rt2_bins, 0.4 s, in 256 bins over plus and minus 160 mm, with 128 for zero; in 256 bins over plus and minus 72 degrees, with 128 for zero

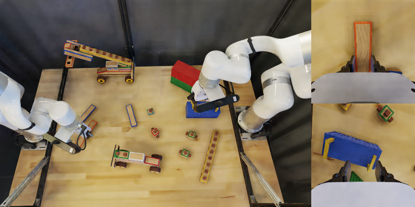R 62 -270 156, 0 0 -100, -26 97 0, 47. L -31 295 23, 0 1 -100, 50 87 1, 31. Camera -350 -63 988, 44 0 -90, -4 -100 -2

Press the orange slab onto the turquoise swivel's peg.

0 128 128 128 128 128 128 116 155 85 149 128 128 111 200
